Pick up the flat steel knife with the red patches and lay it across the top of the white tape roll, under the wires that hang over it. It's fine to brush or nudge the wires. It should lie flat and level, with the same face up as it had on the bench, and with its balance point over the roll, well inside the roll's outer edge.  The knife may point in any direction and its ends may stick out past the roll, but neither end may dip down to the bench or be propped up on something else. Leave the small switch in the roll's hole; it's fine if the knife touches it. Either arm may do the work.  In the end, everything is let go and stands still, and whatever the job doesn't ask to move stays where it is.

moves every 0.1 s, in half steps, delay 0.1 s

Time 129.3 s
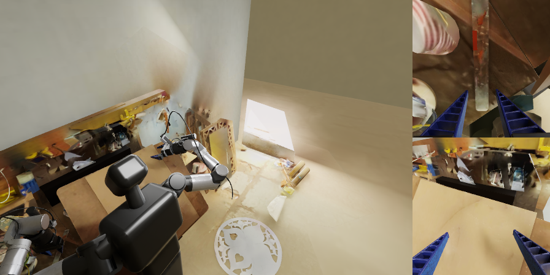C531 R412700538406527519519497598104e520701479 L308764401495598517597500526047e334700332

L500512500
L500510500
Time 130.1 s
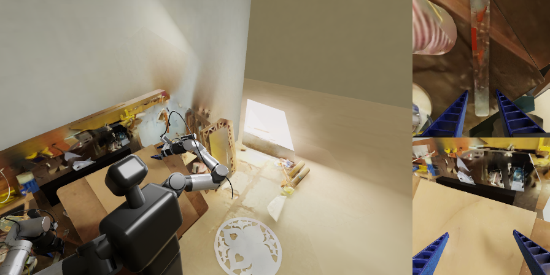C531 R412700538406527519519497598104e520701479 L308767401495598517597500526047e334700332

L500500500
hold
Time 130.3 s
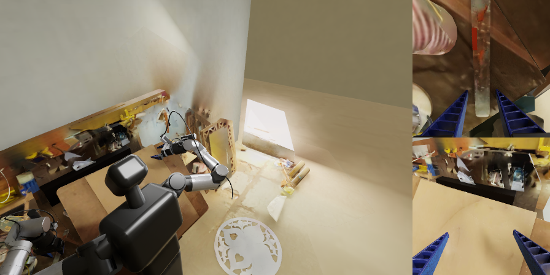C531 R412700538406527519519497598104e520701479 L308768401495598517597500526047e334700332

L500498500
hold
L500500500500500500460
L500500500500500500460
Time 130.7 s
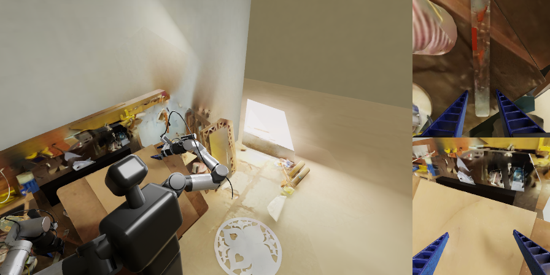C531 R412700538406527519519497598104e520701479 L308768401495598517597500526040e334700332

L500500500500500500468
L500500500500500500476
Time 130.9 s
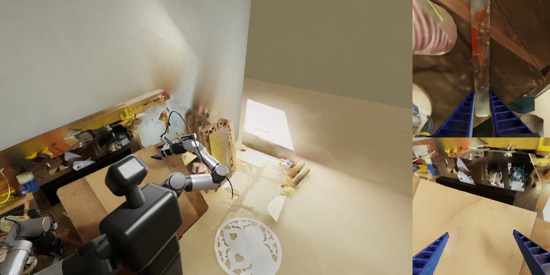C531 R412700538406527519519497598104e520701479 L308768401495598517597500526025e334700332

L500500500500500500476
L500500500500500500476
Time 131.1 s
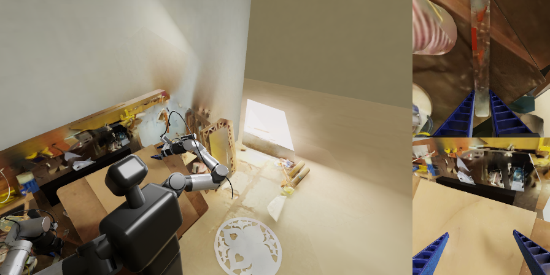C531 R412700538406527519519497598104e520701479 L308768401495598517597500526025e334700332

L501494497
L500486493
L517482489500490500490
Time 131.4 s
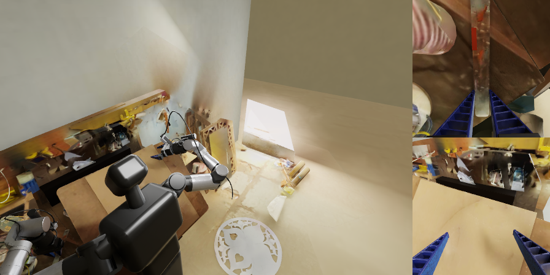C531 R412700538406527519519497598104e520701479 L308767400495598517597500526025e334700331

L531482489500480500490
L547484484500472500490
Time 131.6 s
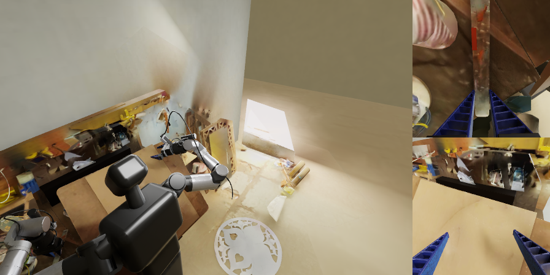C531 R412700538406527519519497598104e520701479 L311765399495598517595500532025e335698330

L553480483501464502490
L557478485501458502490
